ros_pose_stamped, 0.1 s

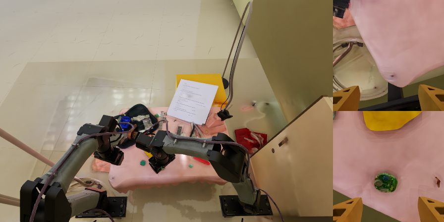R 171 46 40, 0 -1 -100, 65 -76 1, 51. L 178 270 101, 0 1 -100, -33 -95 0, 55. Camera -114 20 894, 57 1 -82, -1 -100 -1
right_pose: {position: {x: 0.1710, y: 0.0462, z: 0.0403}, orientation: {x: 0.939, y: 0.343, z: -0.002, w: 0.004}}
right_gripper: {position: 0.0514}
left_pose: {position: {x: 0.1780, y: 0.2696, z: 0.1013}, orientation: {x: -0.986, y: 0.165, z: 0.002, w: 0.002}}
left_gripper: {position: 0.0546}

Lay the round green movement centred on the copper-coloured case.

right_pose: {position: {x: 0.1693, y: 0.0474, z: 0.0324}, orientation: {x: 0.939, y: 0.343, z: -0.005, w: 0.003}}
right_gripper: {position: 0.0504}
left_pose: {position: {x: 0.1781, y: 0.2694, z: 0.1014}, orientation: {x: -0.986, y: 0.166, z: 0.002, w: 0.002}}
left_gripper: {position: 0.0549}
